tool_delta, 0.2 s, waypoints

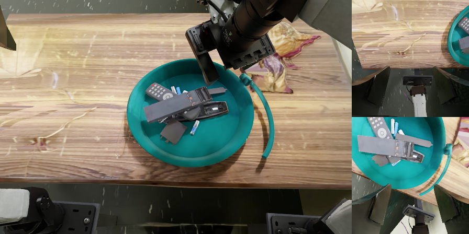R 96 379 289, -17 92 34, 90 0 44, 87. L -343 282 288, 1 89 46, 100 1 -4, 87. Camera 599, -2 90 44, 100 2 0

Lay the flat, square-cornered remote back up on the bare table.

R520475513501503496500
